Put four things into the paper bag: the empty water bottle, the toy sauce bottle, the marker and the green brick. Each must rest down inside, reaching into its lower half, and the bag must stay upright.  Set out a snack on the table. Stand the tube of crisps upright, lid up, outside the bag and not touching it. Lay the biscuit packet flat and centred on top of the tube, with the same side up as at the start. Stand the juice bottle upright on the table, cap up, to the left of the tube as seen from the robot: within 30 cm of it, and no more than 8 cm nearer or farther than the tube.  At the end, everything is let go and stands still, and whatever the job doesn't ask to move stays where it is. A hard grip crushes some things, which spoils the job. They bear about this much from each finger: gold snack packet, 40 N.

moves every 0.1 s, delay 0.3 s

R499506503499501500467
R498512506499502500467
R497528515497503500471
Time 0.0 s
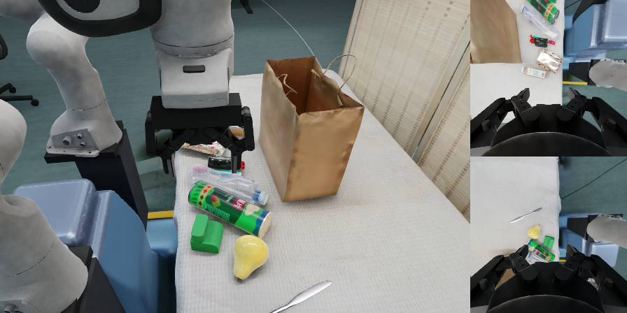C541 R486585339500600500400500492083e368501327 L472586467500600499401500486085e354501450

R496538521496505500481
R494552529495507500490
R493558532494508499500
R493562534494508499500
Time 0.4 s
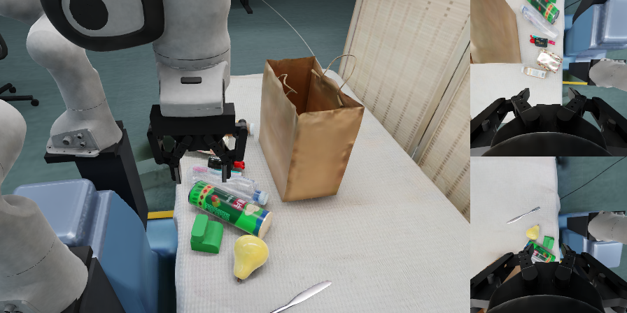C541 R484595344499600496400499496052e371500329 L472586467500600499401500486085e354501450

R494562534494509499500
R496552529495508500500
R497544524495506500500
R499527515497504499500
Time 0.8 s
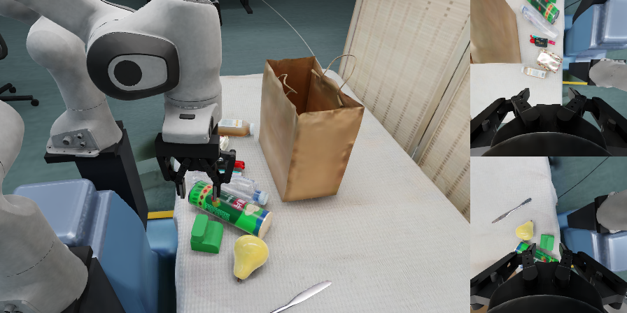C541 R480620357498599488400500509052e385496334 L472586467500600499401500486085e354501450

R500517510498502499500
R501506503
R501502501
hold
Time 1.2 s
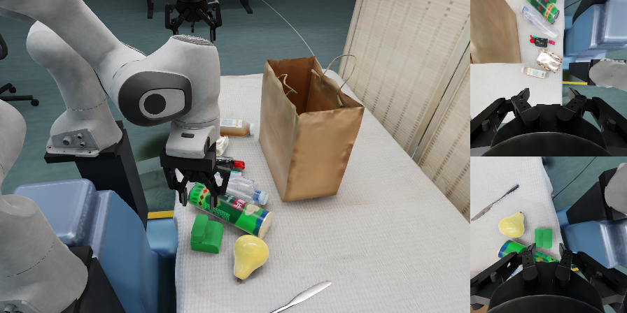C541 R479634365498599483401501516052e400493339 L472586467500600499401500486085e354501450

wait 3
R500505499
R500509498
R500521496
R500530495
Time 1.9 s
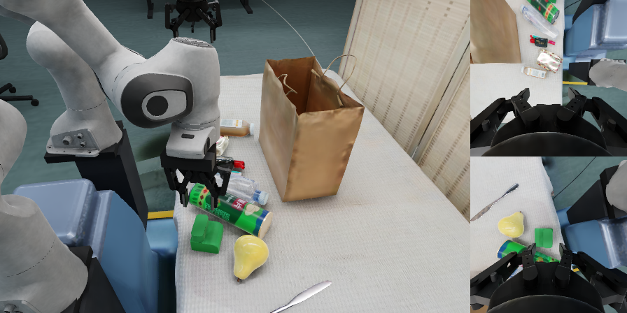C541 R479634365498598483401501516052e404493340 L472586467500600499401500486085e354501450

R500533495
R500529495
R501517497
R501509499
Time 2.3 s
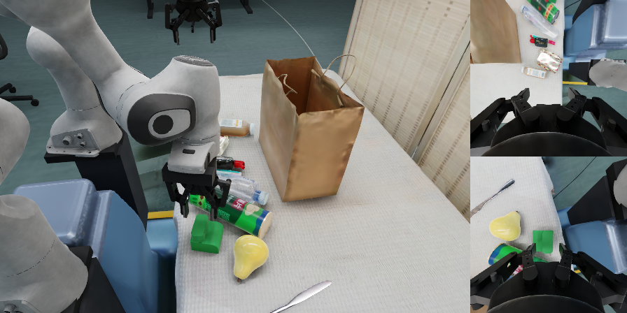C541 R478646362497599483401500516052e414494340 L472586467500600499401500486085e354501450

R501503501500500500460
R500502500500500500460
R500501500500501500460
R501501500500501500461
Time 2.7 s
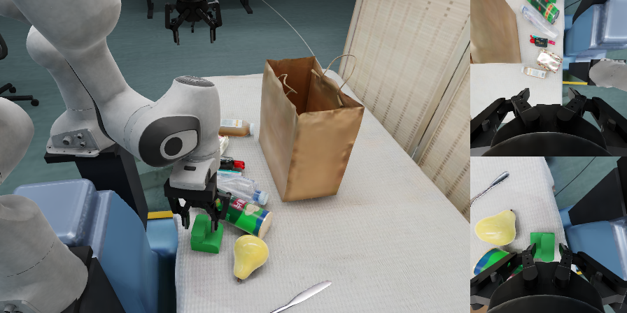C541 R479650362498598483401501516048e422495339 L472586467500600499401500486085e354501450

R500501500500500500471
R500501500500500500476
R500501500500500500476
R500495501500500500476
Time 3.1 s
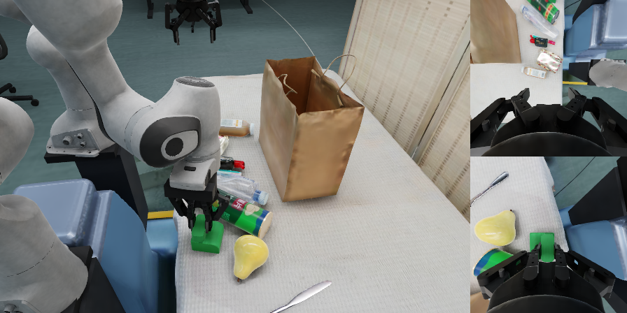C541 R479650361498598483401501516024e422495339 L472586467500600499401500486085e354501450

R500489501
R501472504
R501460507
R508449516501498500490
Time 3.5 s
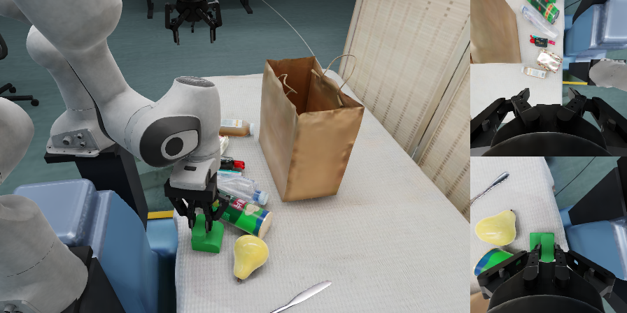C541 R479648362498599483401501516024e417495340 L472586467500600499401500486085e354501450

R515445521502497501490
R522445526503496502490
R523446528503496502490
R523447531503496501490
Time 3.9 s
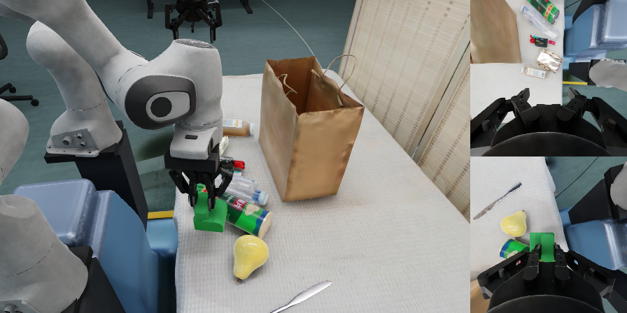C541 R485626369499599484401501512024e401493339 L472586467500600499401500486085e354501450

R523447530502496501490
R524446529502496501490
R524447530503495501490
R525448532503495501490
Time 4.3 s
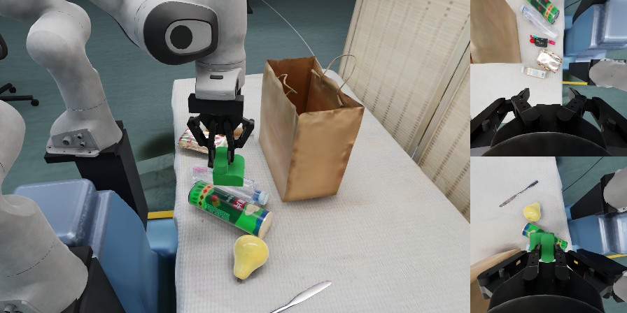C541 R494606380500599487400501507024e398493339 L472586467500600499401500486085e354501450

R524449532503496501490
R526456535502496502490
R528463537502496501490
R531474542502495501490
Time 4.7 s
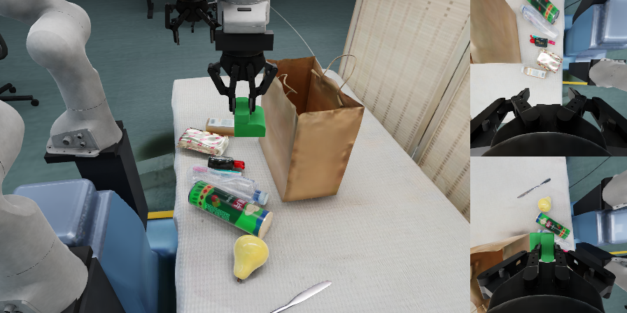C541 R506581394501600492400501499024e405494340 L472586467500600499401500486085e354501450

R532480545502495501490
R534490550501496501490
R537496554502496501490
R537501555502496500490
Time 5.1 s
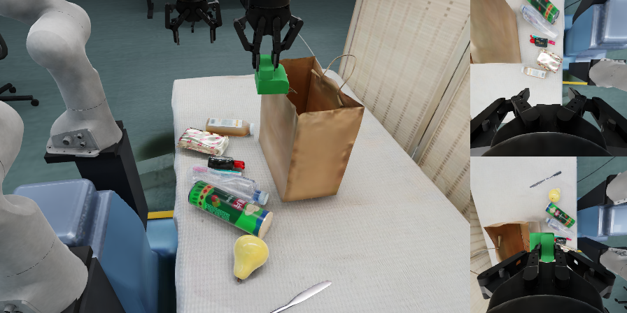C541 R517571409501600496400500493024e420496343 L472586467500600499401500486085e354501450

R537501554502496500490
R530500547501497500490
R526500541501498501490
R517499525
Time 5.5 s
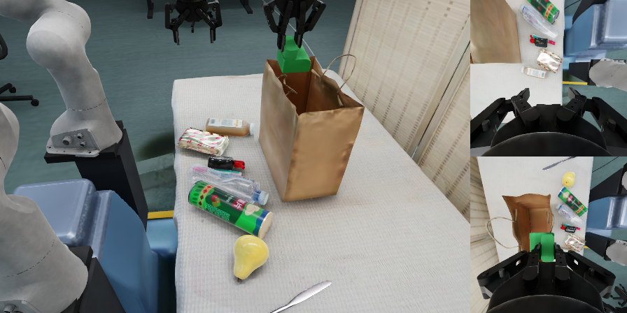C541 R534571434501600499401501486024e443507353 L472586467500600499401500486085e354501450

R511498516500499500490
R503498506
R500498503
hold
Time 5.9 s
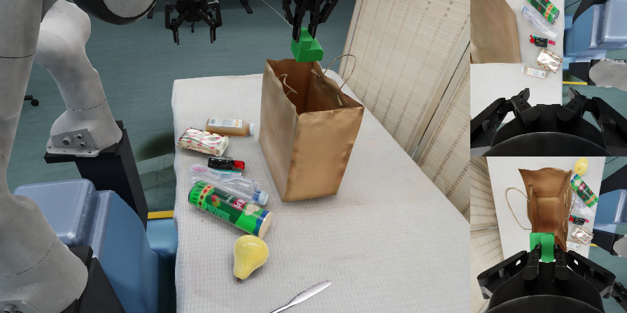C541 R541572444500600500401500484024e454517360 L472586467500600499401500486085e354501450

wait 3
R499506499
R500513498500499501490
R500531497
R501543497501499500490
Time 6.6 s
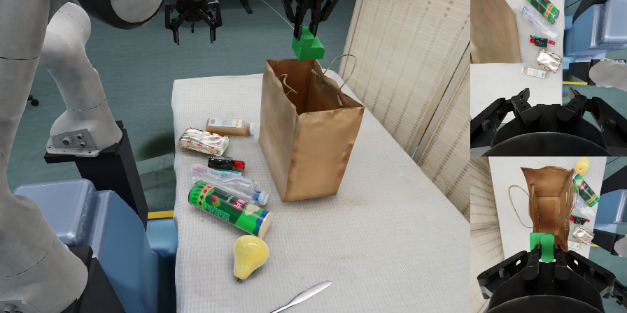C541 R541572444501600500401501484024e455518361 L472586467500600499401500486085e354501450

R500554498
R499555499
R499555500
R500556501
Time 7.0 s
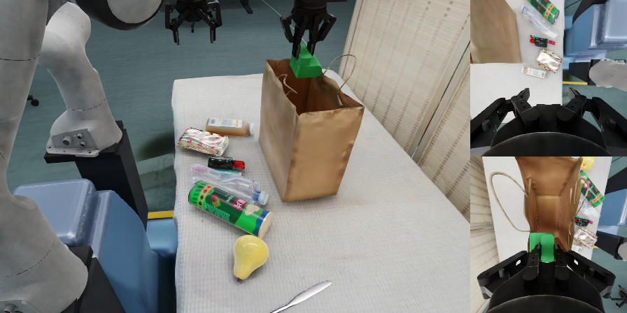C541 R541591443500600500402500482024e456518360 L472586467500600499401500486085e354501450

R501557501
R500556501
R500556501
R501556500
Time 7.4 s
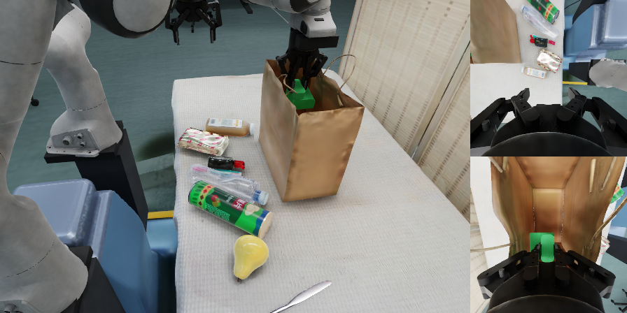C541 R541612443500600500402500482024e458521360 L472586467500600499401500486085e354501450

R502551500
R501545501
R500527501
R500514501
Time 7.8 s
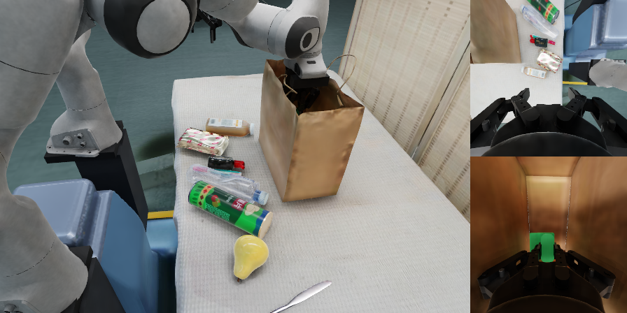C541 R541638443500600500402500482024e463528363 L472586467500600499401500486085e354501450

R501502500500500499514
R501502500500500500512
R500502501500500500512
R500501501500500500505
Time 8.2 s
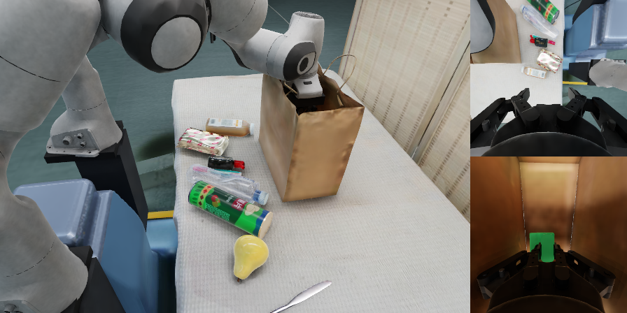C541 R541644443500600500402500482024e465532364 L472586467500600499401500486085e354501450

hold
hold
hold
hold
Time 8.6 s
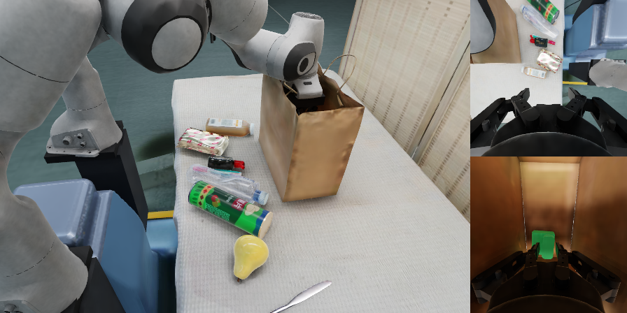C541 R541644443500600500402500482036e465532364 L472586467500600499401500486085e354501450

R500495500
R500489500
R499472499
R498459500
R498448499
R498445499
R499444499
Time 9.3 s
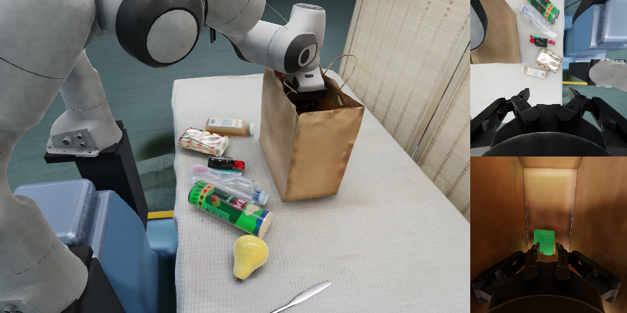C541 R541634443501600500402501482036e463528363 L472586467500600499401500486085e354501450

R499444500
R499444500
R499445500
R496448496
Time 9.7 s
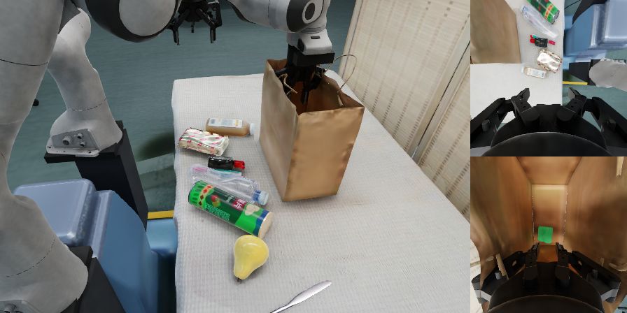C541 R541607443501600500402501482036e457520361 L472586467500600499401500486085e354501450

R494451494500498501500
R486463482501495501500
R481472472502493502500
R471486456503491502500
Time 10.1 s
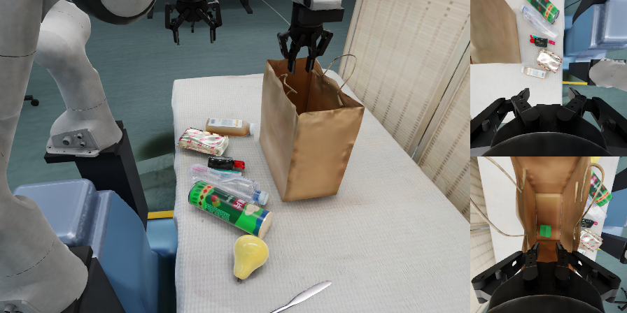C541 R539585441501600500402501480036e450513357 L472586467500600499401500486085e354501450

R465493450504489502500
R461500446504488502500
R462502447504487502500
R468509451504487502500
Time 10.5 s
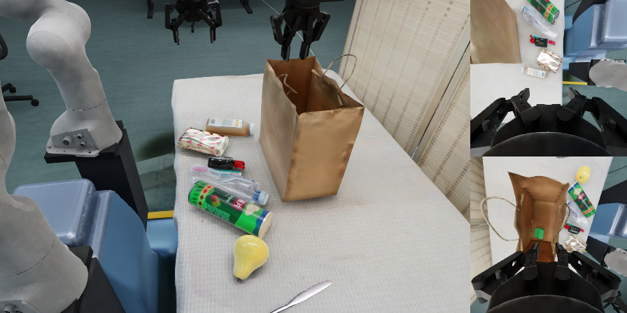C541 R530578426497600503405498468036e439504350 L472586467500600499401500486085e354501450

R472516453504488502500
R480528458505488502500
R484534460505488502500
R490545464504488502540
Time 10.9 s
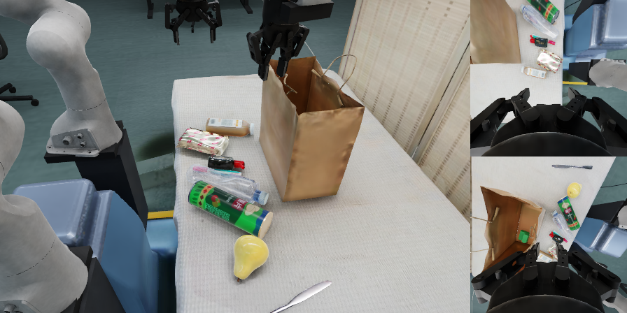C541 R516581405493600507414497450036e420495341 L472586467500600499401500486085e354501450

R494552467504488502540
R498557470504488502538
R500559471504487502529
R500558471504487501520
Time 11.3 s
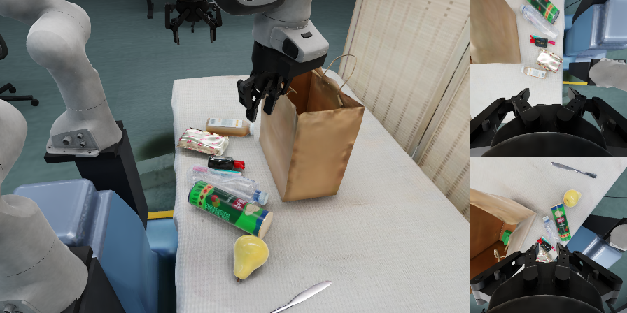C541 R511602387487599511426497433054e417494339 L472586467500600499401500486085e354501450

R499557472504488501510
R499548475503490501500
R500540480502492502500
R501524488502495501500
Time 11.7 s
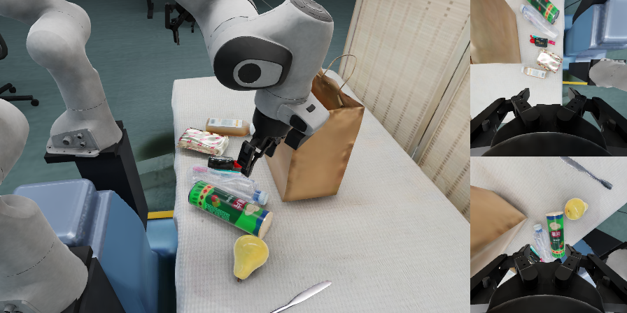C541 R510624376482598512439499421078e426496338 L472586467500600499401500486085e354501450

R501515492501497500500
R501505497
R499502499
hold
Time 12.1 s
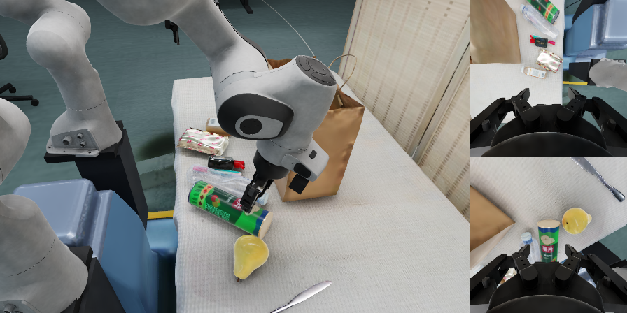C541 R510636370479597513446500416078e435499337 L472586467500600499401500486085e354501450

hold
R498507500
R497512501
R494526503
R493535505
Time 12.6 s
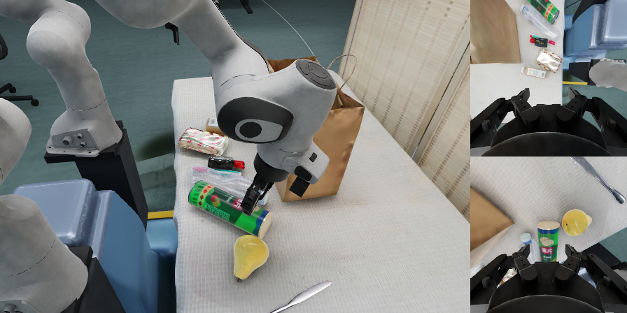C541 R509637370479597513446500416078e437500337 L472586467500600499401500486085e354501450

R492539505
R494535504
R497521502500499500500
R498512502
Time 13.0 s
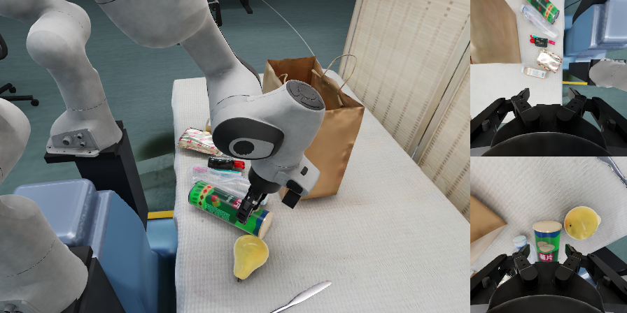C541 R506650371479597513446500416078e442503338 L472586467500600499401500486085e354501450

R500504501500500500460
R501502501500500499460
R500501500500500500460
R500501500500500500460
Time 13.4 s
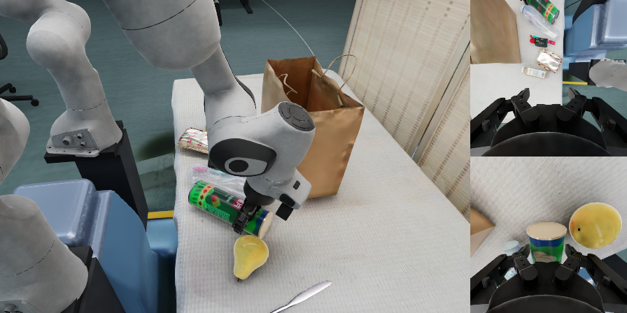C541 R505656372479597513447500415074e448506338 L472586467500600499401500486085e354501450

R499501500500500500460
R499501500500500500460
R499494500500500500460
R499488500
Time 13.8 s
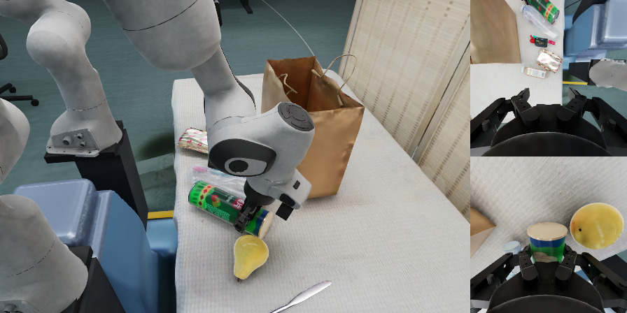C541 R506656372479597513447500415063e447506338 L472586467500600499401500486085e354501450

R499471500498501499490
R499459500497501497490
R498453499491503491490
R498455498486505485490
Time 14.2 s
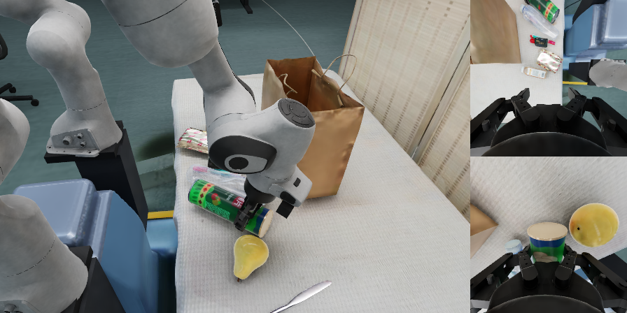C541 R506651372480597513446500416063e442503338 L472586467500600499401500486085e354501450

R497460498481505481490
R498463498480506479490
R500464496479507478490
R500464496479507479490
